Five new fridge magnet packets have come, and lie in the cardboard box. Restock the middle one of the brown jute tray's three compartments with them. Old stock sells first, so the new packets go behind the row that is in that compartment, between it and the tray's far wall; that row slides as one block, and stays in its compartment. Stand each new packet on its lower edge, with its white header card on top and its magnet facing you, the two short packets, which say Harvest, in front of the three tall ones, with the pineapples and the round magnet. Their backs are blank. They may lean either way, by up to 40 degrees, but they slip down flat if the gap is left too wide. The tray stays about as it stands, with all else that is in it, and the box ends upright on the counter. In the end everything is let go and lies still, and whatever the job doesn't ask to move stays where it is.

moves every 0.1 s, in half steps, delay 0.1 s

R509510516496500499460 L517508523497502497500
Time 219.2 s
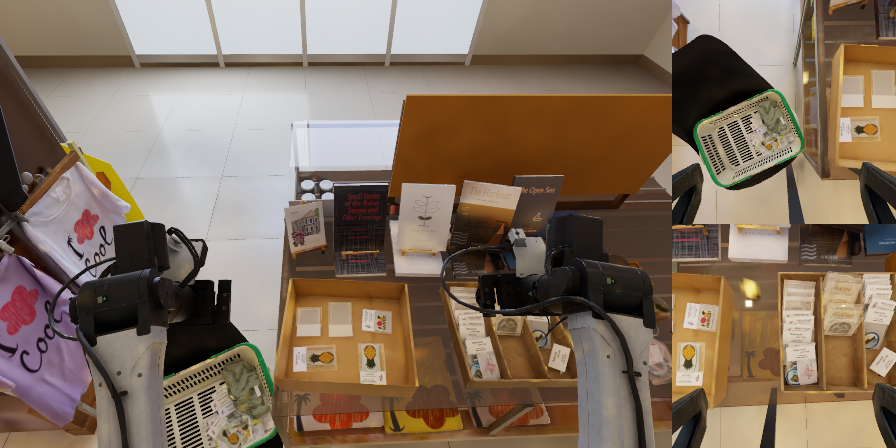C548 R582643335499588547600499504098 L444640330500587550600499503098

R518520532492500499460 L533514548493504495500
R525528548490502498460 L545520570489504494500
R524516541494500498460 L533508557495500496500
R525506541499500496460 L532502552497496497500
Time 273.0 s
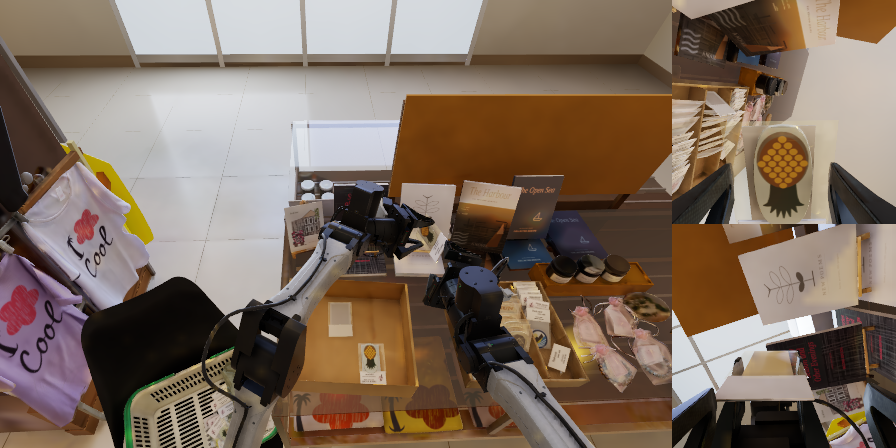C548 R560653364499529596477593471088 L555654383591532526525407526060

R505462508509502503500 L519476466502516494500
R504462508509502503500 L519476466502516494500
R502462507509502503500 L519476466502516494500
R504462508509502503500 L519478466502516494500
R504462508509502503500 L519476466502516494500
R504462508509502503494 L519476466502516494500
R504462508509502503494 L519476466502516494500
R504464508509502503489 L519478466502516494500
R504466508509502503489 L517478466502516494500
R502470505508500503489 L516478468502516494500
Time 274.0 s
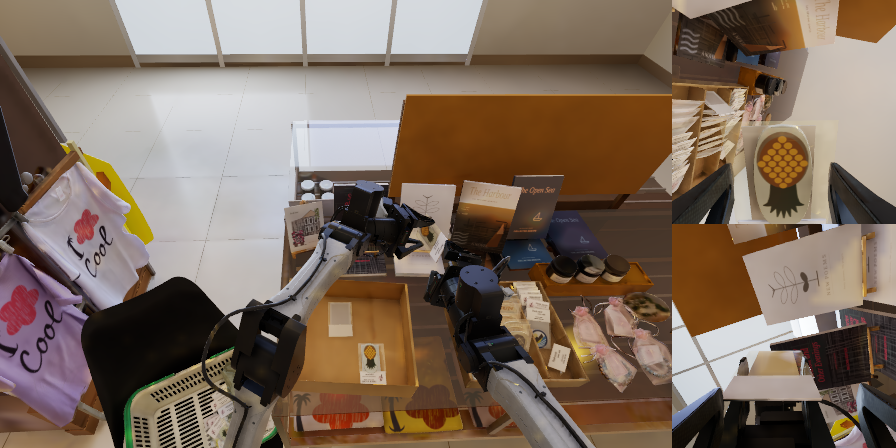C548 R560652365500527596477594473074 L555654383591532526525407526060

R502474505505500504489 L516478468502516494500
R501478504503500503489 L516478468502514494500
R501482503503500503489 L515478469504514495500
R501484503501498503489 L515478469504514495500
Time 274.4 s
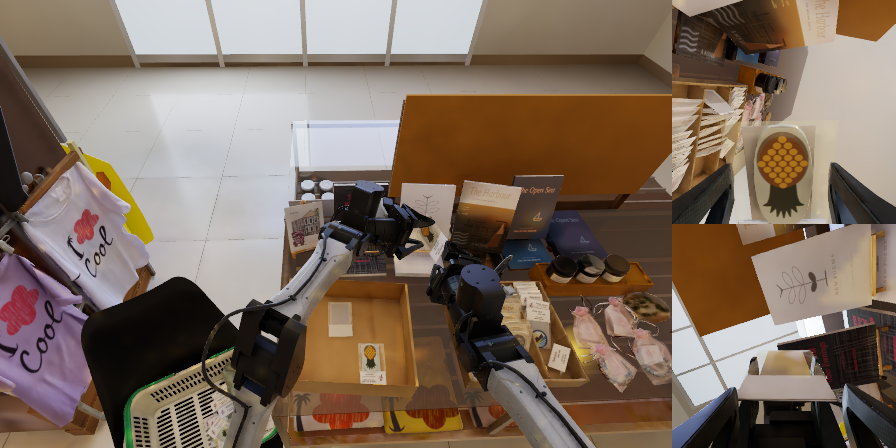C548 R561650365501525597476594476057 L556654383591532525525407527060

R501488503501498503489 L515478469504514495500
R499488502501498503489 L515478469504514495500
R499484502501498503489 L515480469506516496500
R499482504503498503489 L515480469508516496500
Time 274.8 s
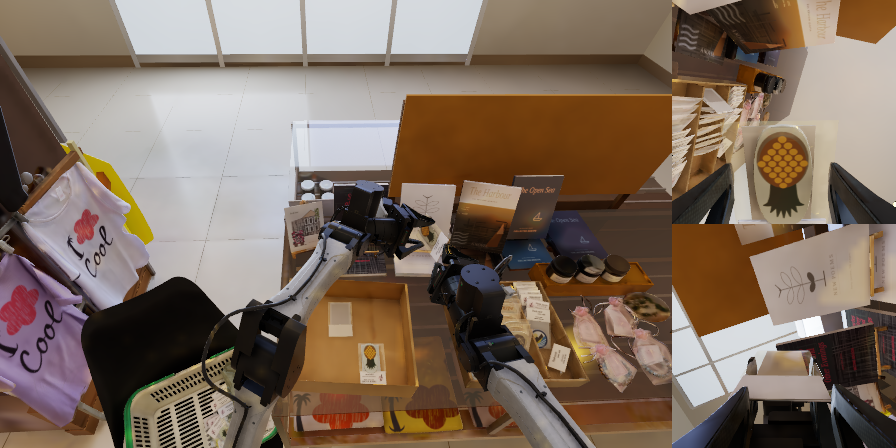C548 R561651365500527596476594474044 L556654383591532526524407529060

R499482504504498501489 L515480469508516496500
R499480504504500501489 L516480468510516497500
R501478504506500502489 L516484468510518497500
R501478504506500502489 L516484468507518498500
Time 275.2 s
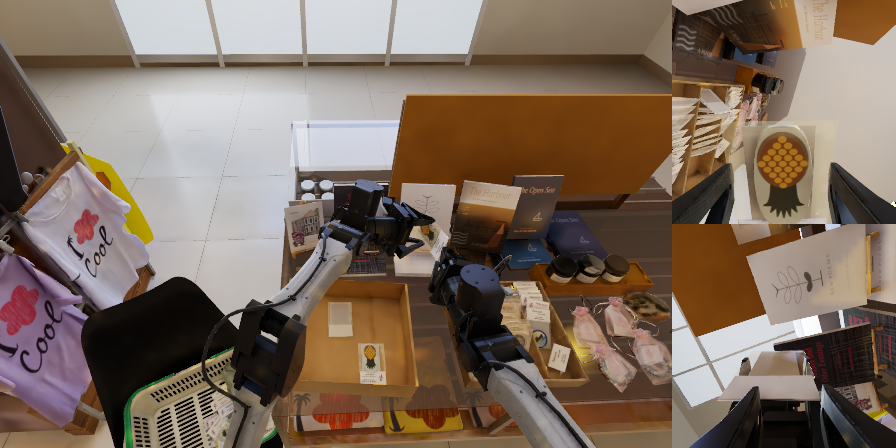C548 R560651365500527596476593473034 L556653383591531526523407528060

R502476505506500502489 L517486466507518498500
R502476505508500503489 L515490465504518499500
R502476505508500503489 L516494463503518499500
R501476504506498502489 L516496463498516499500
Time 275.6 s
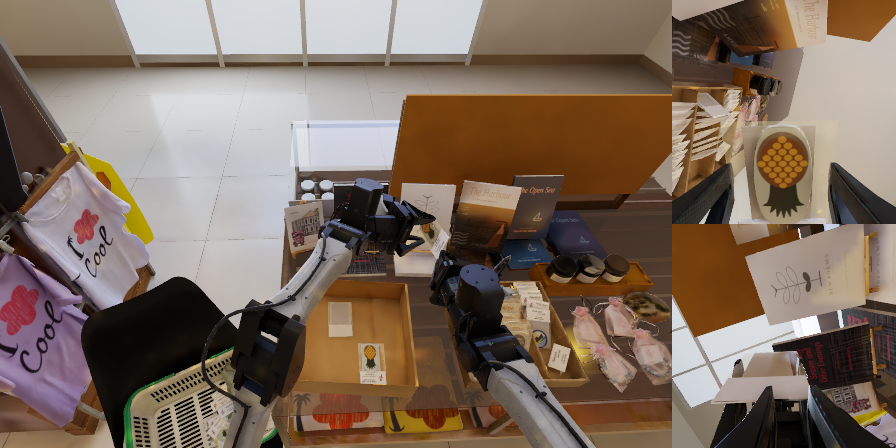C548 R560651365500527596476593474017 L556652384592530527524406523060

R501478504506498502491 L516496463496514499500
R501480504506498502493 L516494463494514498500
R499482504504498501495 L515494465493514495500
R499482504504498501495 L515494465493514495500
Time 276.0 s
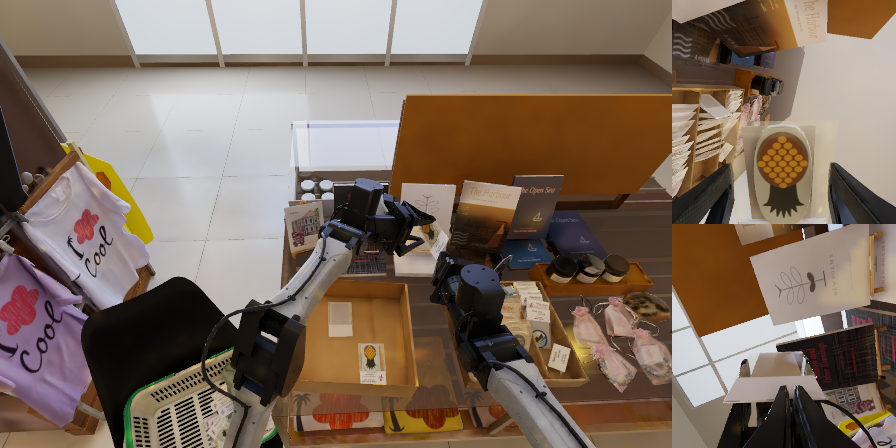C548 R561650365501526597476594475001 L556652383592530526525406522060

R499484504 L516492463493514495500
R499484502 L515492465493514495500
R499484502 L515494465493514495500
R499484504 L515494465493514495500
R499484504503498503504 L515494465493514495523
